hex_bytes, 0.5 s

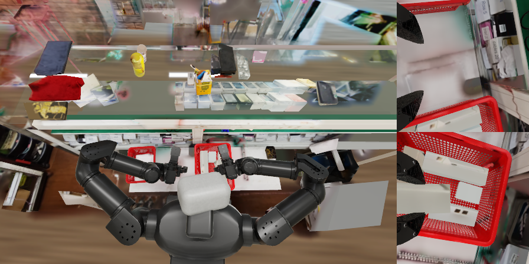R 143 1127 248, -6 97 25, 97 -1 26, 45. L -128 1117 255, 3 93 37, 98 4 -17, 79. Camera 1280, 0 92 40, 100 0 0

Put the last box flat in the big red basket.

85C71892E79B8079B3FFF7AA7007E27A2876839246
